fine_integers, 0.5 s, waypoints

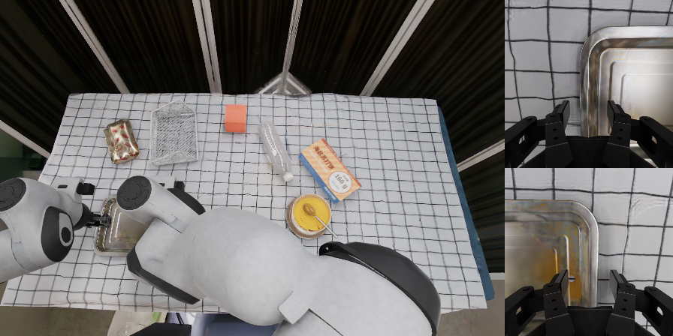R 387 197 35, 1 0 -100, 3 -100 0, 49. L 375 432 34, 1 0 -100, 2 -100 0, 46. Camera 246 -22 855, 37 0 -93, 3 -100 1
38729,19693,3486,31412,417,179,4946,37480,43187,3361,-31398,-370,-130,4573

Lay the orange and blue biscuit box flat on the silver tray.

39119,16750,8527,31397,-1623,107,4985,40488,39977,10067,-31432,1654,-382,4585
